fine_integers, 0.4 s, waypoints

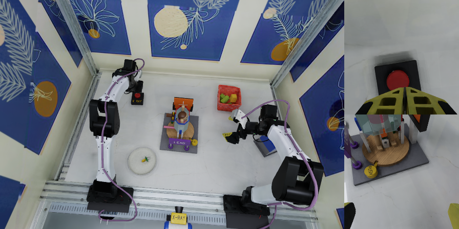R 319 -210 151, 31 76 -57, 93 -38 0, 92. L 556 267 88, 44 -8 -89, -10 -99 4, 0. Camera -119 40 946, 52 2 -85, 7 -100 2
31930,-21022,15105,-19962,-13429,-10403,9214,55572,26677,8820,29996,-1365,7058,0

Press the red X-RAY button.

31931,-21022,15104,-19956,-13445,-10409,9296,55240,27476,8580,30464,-989,6789,0
